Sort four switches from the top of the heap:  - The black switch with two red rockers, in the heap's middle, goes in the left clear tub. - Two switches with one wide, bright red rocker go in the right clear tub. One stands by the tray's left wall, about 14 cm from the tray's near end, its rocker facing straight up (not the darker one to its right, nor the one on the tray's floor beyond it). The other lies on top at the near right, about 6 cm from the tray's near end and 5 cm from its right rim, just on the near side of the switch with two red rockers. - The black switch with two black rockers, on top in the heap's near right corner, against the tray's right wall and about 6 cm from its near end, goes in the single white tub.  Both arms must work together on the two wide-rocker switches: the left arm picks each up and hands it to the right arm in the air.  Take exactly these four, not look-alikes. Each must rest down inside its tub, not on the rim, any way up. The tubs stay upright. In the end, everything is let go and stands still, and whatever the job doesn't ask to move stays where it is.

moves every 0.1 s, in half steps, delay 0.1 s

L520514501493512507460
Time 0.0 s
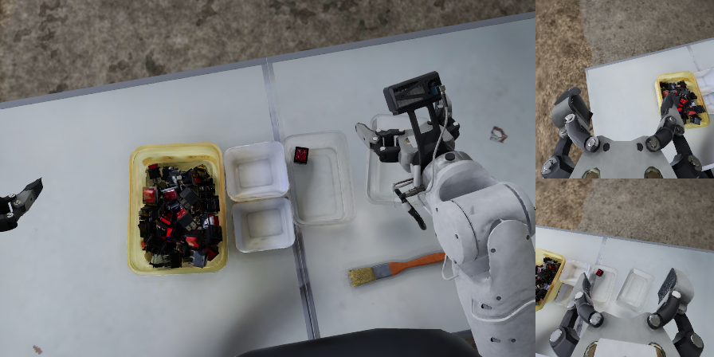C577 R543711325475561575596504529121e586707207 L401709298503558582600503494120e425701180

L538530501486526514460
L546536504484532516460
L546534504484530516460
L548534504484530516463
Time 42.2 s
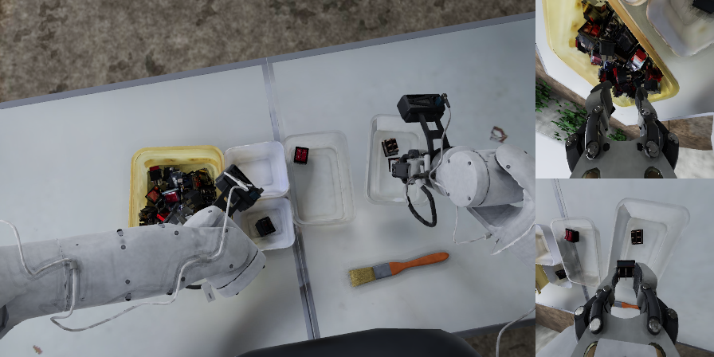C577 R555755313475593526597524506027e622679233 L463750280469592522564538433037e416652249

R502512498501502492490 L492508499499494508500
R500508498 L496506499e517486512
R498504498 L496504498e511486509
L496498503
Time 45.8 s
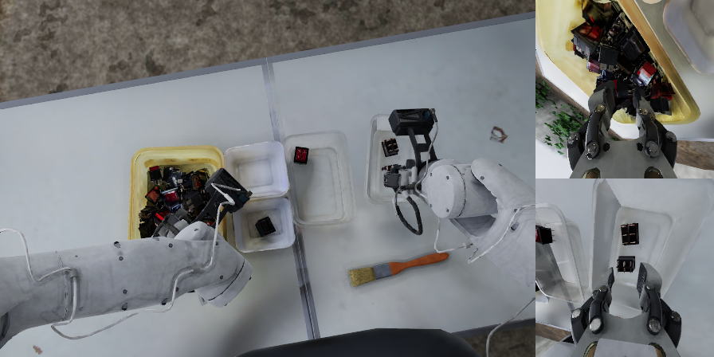C577 R556766312479594527598520505041e619682232 L460758282472591530568541439029e414655247

R501438494 L504454501
R502434500 L523450511502502496490
R504432502 L540452517502504496490
R515442508 L559466524503508494490
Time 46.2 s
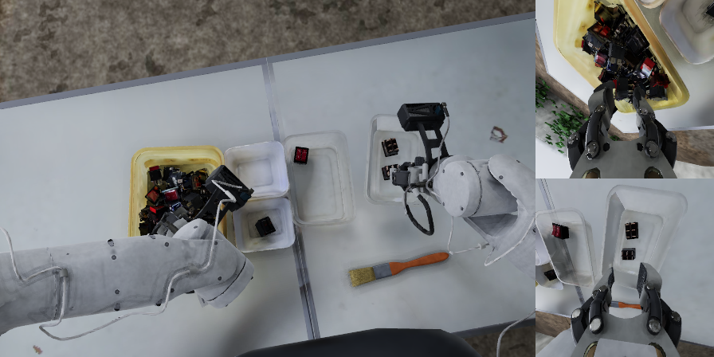C577 R557754311479594527598520505041e623677231 L463750282473591530568541438029e414652248

R523456511 L571480525501508494490
R527466510 L571488527501506494490
R529470508 L573490528503508494490
R533474508 L572494523501508494490
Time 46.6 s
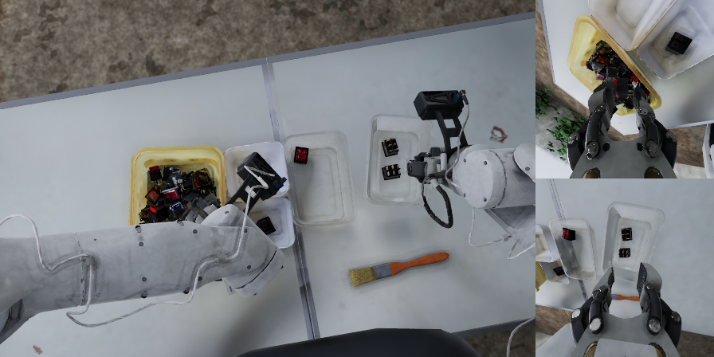C577 R562746313479594528598520506041e627671231 L477747287478592532566538435029e422652252

R535476509 L572494523501508494490
R526484505 L548494518503504494490
R528484506 L550494517501504494490
R531482506 L562496520501506494490
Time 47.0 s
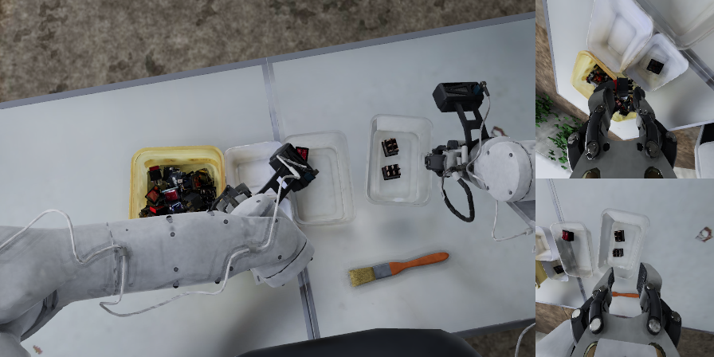C577 R568742314478594527598521506041e630667230 L489746291483593533564536432029e430653254

R541478509e511482491 L576492524501508494490
R528484506 L550496517501504496490e539492509
R528486506 L550496519501504496490e539492509
R531482506 L557494525502506496490
